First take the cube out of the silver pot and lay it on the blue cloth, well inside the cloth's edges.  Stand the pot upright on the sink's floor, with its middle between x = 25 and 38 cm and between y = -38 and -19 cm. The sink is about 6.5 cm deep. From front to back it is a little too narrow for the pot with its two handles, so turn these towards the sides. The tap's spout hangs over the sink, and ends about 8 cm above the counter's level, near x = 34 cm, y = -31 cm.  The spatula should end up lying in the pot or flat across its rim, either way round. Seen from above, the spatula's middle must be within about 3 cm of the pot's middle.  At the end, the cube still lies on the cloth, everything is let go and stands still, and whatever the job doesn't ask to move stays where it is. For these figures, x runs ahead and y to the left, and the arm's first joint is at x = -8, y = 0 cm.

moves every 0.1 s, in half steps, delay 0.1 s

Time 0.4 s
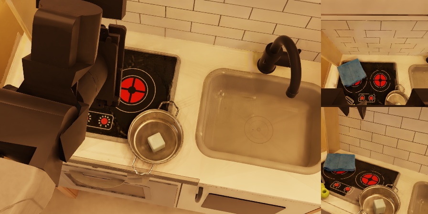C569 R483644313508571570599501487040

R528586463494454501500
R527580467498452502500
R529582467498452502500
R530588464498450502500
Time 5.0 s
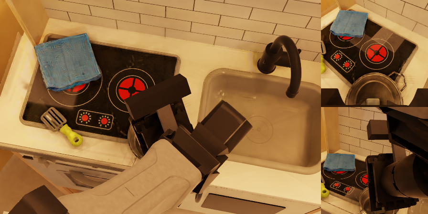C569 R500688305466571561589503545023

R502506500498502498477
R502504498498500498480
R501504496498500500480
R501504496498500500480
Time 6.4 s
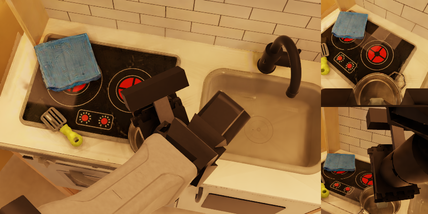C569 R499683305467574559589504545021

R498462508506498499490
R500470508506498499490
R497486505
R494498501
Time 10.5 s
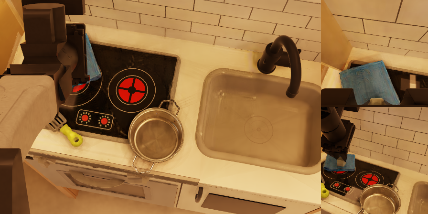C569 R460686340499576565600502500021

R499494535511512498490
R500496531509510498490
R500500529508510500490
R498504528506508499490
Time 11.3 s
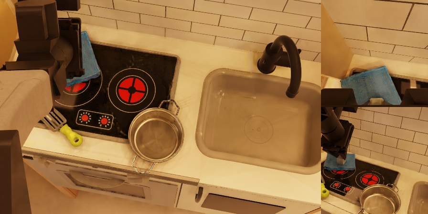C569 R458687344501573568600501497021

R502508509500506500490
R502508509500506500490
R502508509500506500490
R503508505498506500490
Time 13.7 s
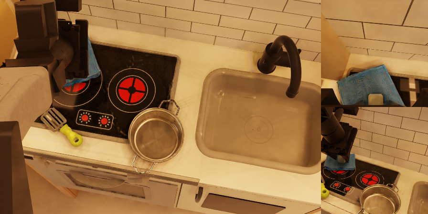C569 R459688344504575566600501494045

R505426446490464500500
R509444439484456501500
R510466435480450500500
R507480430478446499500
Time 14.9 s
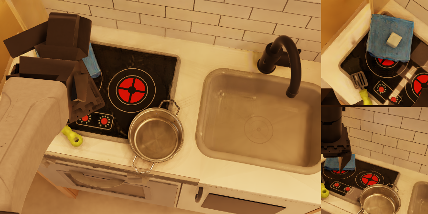C569 R464681313478592532586503551045

R505472478500466498500
R506472481500470498500
R505474485502474498500
R502474490504478499500
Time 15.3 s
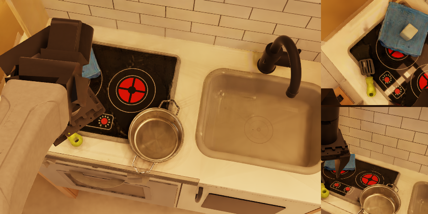C569 R465680307477594524578503562045

R503474495504482499500
R504478493504482499500
R504480491502482500500
R504480493504484499500
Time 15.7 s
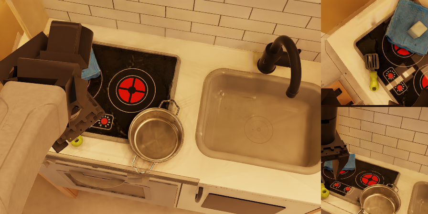C569 R465679304476595520573504568045

R502480498504488501500
R502482502506492501500
R501482506506494501500
R502482509508496502500
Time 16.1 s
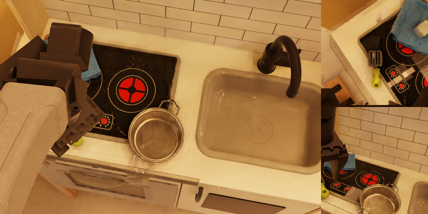C569 R466679303476595518570504571045

R502482509508496502500
R502482509508496502500
R500484508506498501500
R498488508
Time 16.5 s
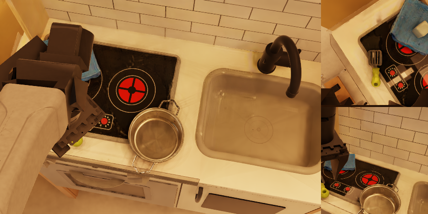C569 R466678303476595519569503572045

R496492509
R498492510
R498494508
R499498504
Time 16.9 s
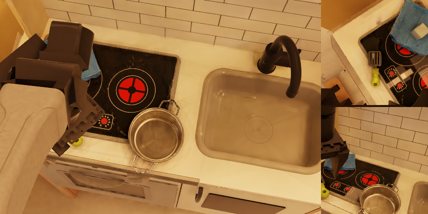C569 R466677304476595520569502573045

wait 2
R488516510
R478532518
R468556526
R462578533
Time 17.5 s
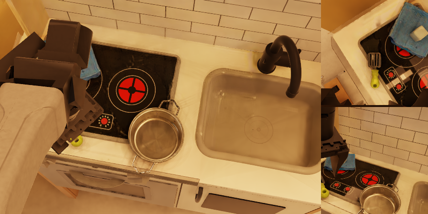C569 R464677305475595521568501573045

R468586524
R479584514
R490568510
R492558509
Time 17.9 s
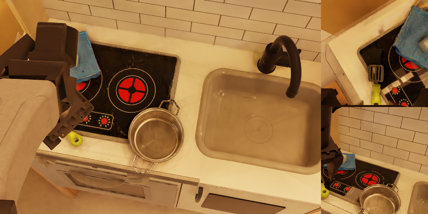C569 R460685308474594520567503574045

R495548503
R497542497
R497538493
R498536491495502497500
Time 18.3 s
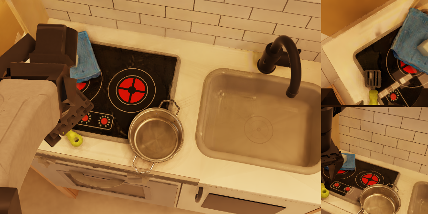C569 R460687310474594523568501573045

R499538487492502498500
R499538487492502498500
R499532487492502498460
R499516494497502497460
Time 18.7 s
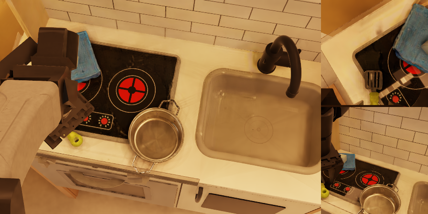C569 R459690309474594521568503573037

R502504502500502498470
R503500505502502498485
R503500505502500498485
R502500502502500498485
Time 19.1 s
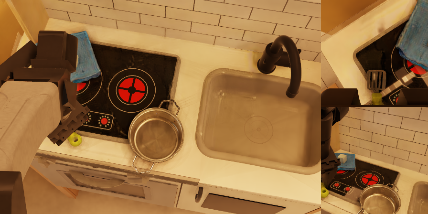C569 R459692309474595520569504573015

R503484503506500501490
R504468501507500506490
R506442501512500511490
R503416503517498516490
R502424500515498515490
R497444495508496512490
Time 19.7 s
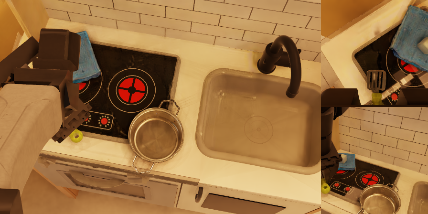C569 R460687310473593525570501571015

R491464494502494509490
R491472492500494508490
R493470494500494508490
R493470494501494506490
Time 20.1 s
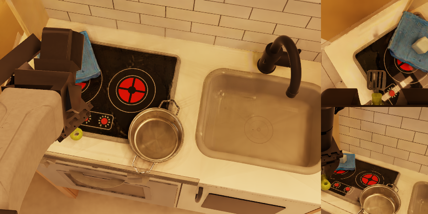C569 R460685310471592527570501571015

R495472497501496506490
R498476502
R500488500
hold
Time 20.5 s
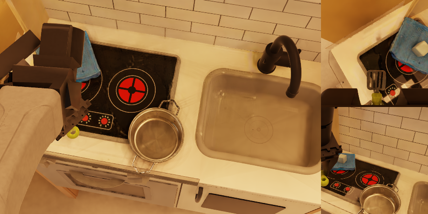C569 R460681310468591527568502573015

R501502496
hold
hold
hold
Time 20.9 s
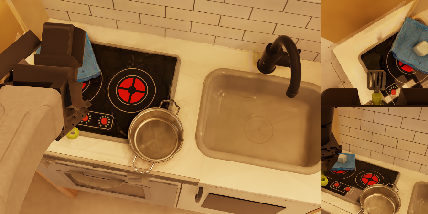C569 R460681309467591526568503573015

hold
R508500502502508498490
R516500499502516500490
R533498499504532501490
R544500497504546501490
R550504496504554501490
R550510494504558501490
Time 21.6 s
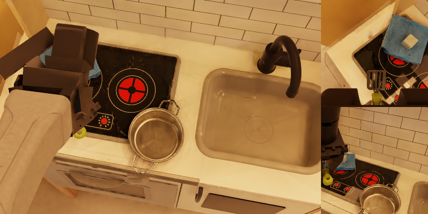C569 R464679309470590532577503563015

R554512495502560498490
R556512496504560499490
R557510500505560497490
R558510498505562497490
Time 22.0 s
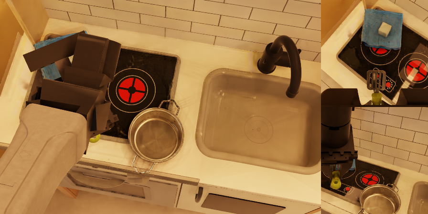C569 R471679308478589540591504541015

R558508498505562497490
R558508498505562497490
R560508496507564497490
R560510496507564497490
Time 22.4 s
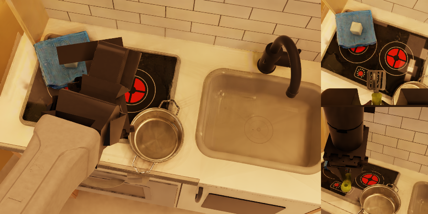C569 R480678307492588546599504511015

R560510495505564497490
R560510496505562495490
R560510496505562495490
R560512495507564495490
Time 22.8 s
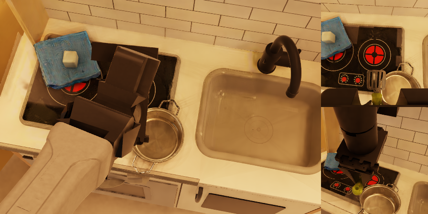C569 R488677307503588548599503487015

R559524492505562495490
R557534492505558495490
R542534495503544495490
R529542498503530495490
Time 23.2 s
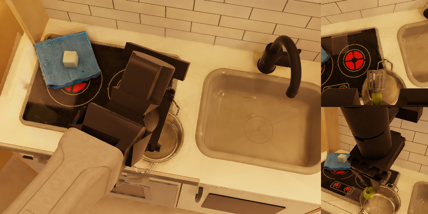C569 R496678306519586548592502460015

R521548498501520496490
R515554497498514498490
R515554495496512499490
R513550497496510499490
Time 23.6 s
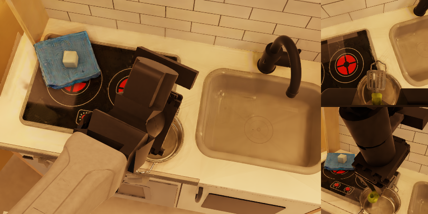C569 R498681306521585548590502456015

R511546496498510498490
R509546494498510498490
R508548493496508499490
R509546494496508499490
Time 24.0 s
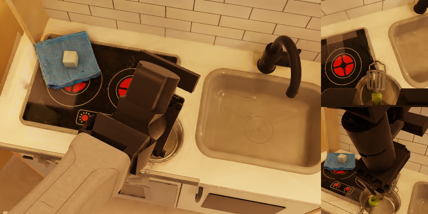C569 R498684306522585548589502455015

R508540493496508499490
R506534491496508499490
R504530491496508499490
R504530491496508499490
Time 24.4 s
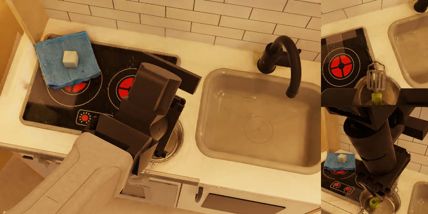C569 R499685307522585548589502455015

R504532491496508499490
R504528491496506499490
R503516495
R504504501
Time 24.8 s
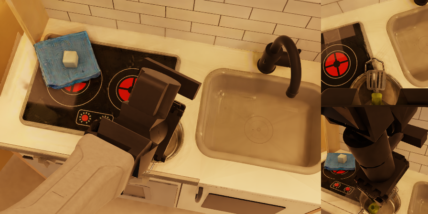C569 R499689305523586546588502453015

hold
hold
hold
hold
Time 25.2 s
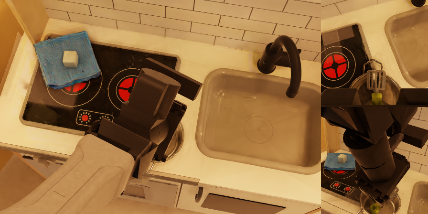C569 R500689306525585546588501452015

hold
R498500498498500502518
R498500498498500502518
R498500498498500502517
R498500500
hold
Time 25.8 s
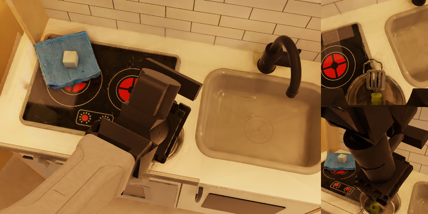C569 R500689306524585546588501452033

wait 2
R498480500
R498464500
R503442495498508508500
R510420492500516510500
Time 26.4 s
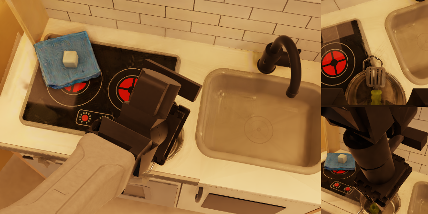C569 R499689304523587543587501451033

R516420481498524518500
R515430470497530524500
R509448459495532532495
R499462457494528536495
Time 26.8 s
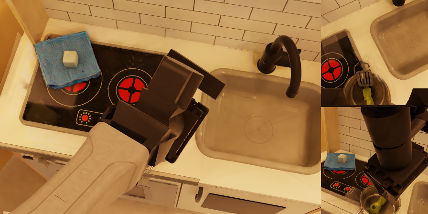C569 R504680302524589538579505439031

R489472467498520530500
R487476477500516527500
R485480483501512525500
R490478488503512523500
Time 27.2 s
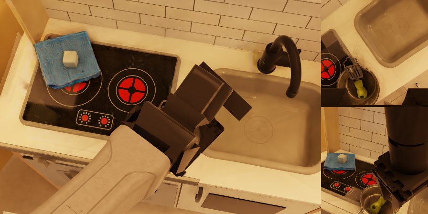C569 R506677296517593532569512429027

R495478493504510519500
R494482499504508517500
R495484497504506517500
R495484497504508517500
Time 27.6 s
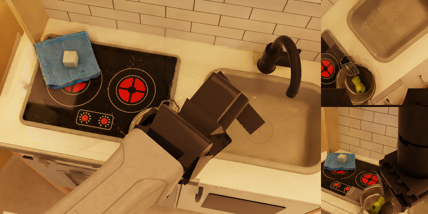C569 R506675293512594531562517424027

R497482497505508515500
R495484503506504511500
R494486507505500507500
R494488511505498505500
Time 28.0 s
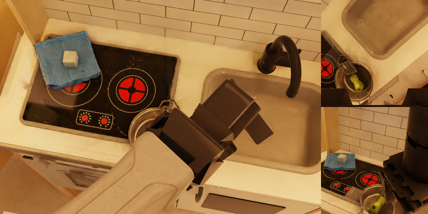C569 R507675291509595530558519421027

R496486511505498505500
R497486512507498504500
R497486512507498504500
R498488510505498503500
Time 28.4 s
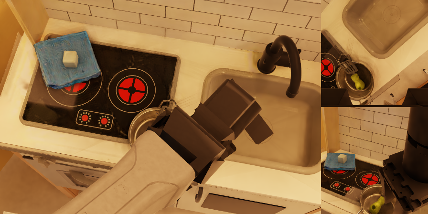C569 R506674292508595530558520421027

R499492506
R499496504
hold
hold
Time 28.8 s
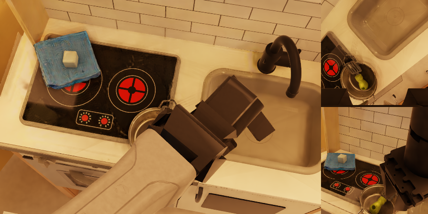C569 R506673293507594533558523422027

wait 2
R502520509500498500500
R504538517500494500500
R504560528500492498500
R507570536503490497500
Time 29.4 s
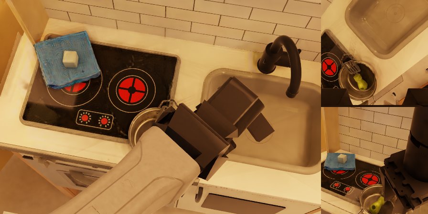C569 R506676293504595531558523422027

R506556530506492493500
R501550523506492493500
R502546519506494493500
R503544517506494493500
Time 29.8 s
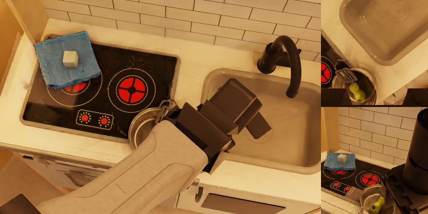C569 R507683296504595530559523422027

R499544514503494495500
R498532510503494495500
R498520510503494495500
R498516508503496495500
